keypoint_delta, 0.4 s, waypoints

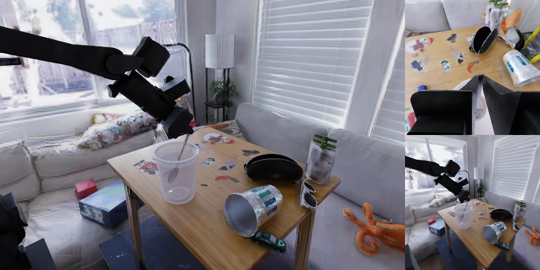R -37 213 535, 65 70 30, 42 0 -91, 5. Camera 402, 0 39 92, 100 1 0

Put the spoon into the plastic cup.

R493518497507496498503496506
